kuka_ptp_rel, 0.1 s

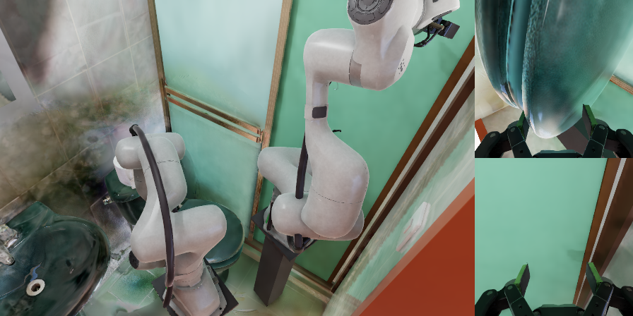R joints -40 -81 -3 -104 -42 88 15, -143 -377 832, 7 -94 -34, -100 -7 0, 87. L joints -16 74 9 -131 -112 114 85, 197 66 -256, -6 -77 -64, 46 -59 66, 80. Camera -431 428 1137, 51 -46 -73, -63 -78 5

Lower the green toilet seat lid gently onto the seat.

R: GRIP(87.6)
L: PTP_REL {A1 -0.10, A2 0.08, A3 0.08, A4 0.06, A5 -0.03, A6 -0.13, A7 0.02}
L: GRIP(79.1)
